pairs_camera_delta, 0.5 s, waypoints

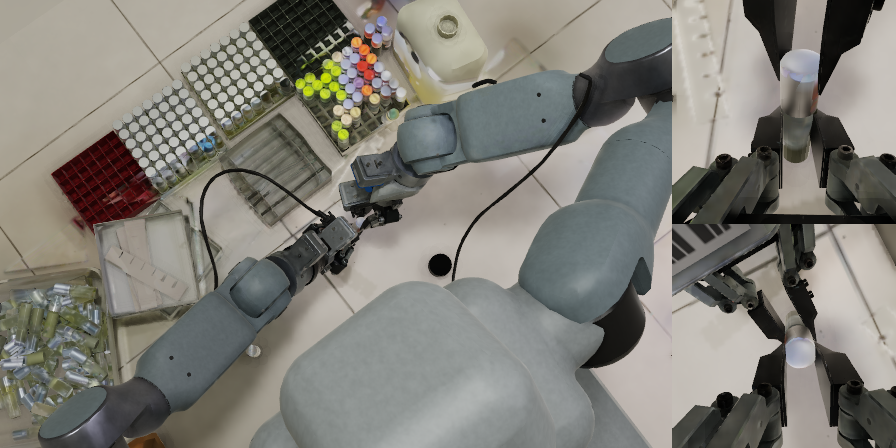R 44 -2 1596, -31 40 86, -29 -90 32, 18. L 34 10 1633, 51 -31 80, 64 76 -12, 16. Camera 1659, 0 -16 -99

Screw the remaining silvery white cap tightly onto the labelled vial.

R: position x=-1 y=+1 z=+1 rotation rx=-15.6 ry=+20.6 rz=+45.8 grip=-14 | L: position x=+0 y=+1 z=+1 rotation rx=-0.1 ry=-0.1 rz=+0.1 grip=-4
